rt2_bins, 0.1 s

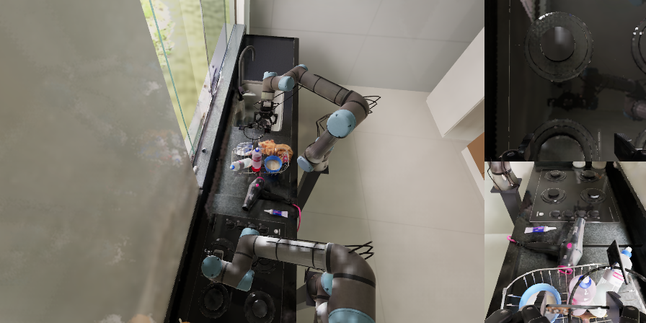R 390 -379 570, 0 61 -79, 100 0 0, 70. L 521 436 401, 0 -4 -100, -100 0 0, 87. Camera 383 614 1640, 8 -57 -82, -99 -14 0

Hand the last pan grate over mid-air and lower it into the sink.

0 129 104 124 128 128 128 167 129 142 112 129 128 128 1
